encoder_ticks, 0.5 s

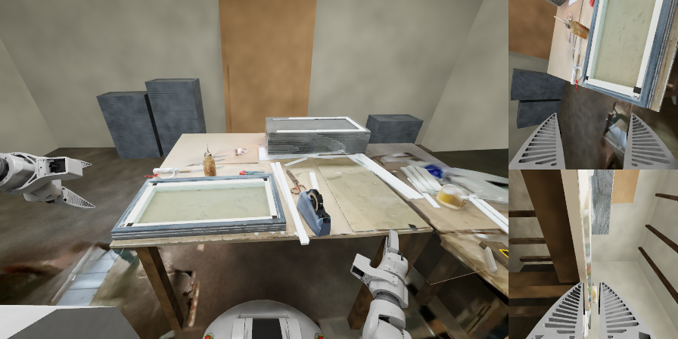R joints -105 -13 -13 -91 -61 -41 -31, 258 -433 10, 85 -52 0, -1 -1 100, 26. L joints 123 60 -49 -120 15 20 -58, 269 537 222, 74 7 -67, -64 -23 -73, 119. Base. Camera -234 28 573, 86 1 -51, 1 -100 -1
852,1902,1905,1016,1357,1586,1698,26,3444,2732,1488,680,2223,2273,1389,119,0,0,2048

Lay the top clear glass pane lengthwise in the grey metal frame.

858,1899,1906,1020,1358,1589,1701,0,3444,2732,1488,680,2223,2273,1389,119,0,0,2048
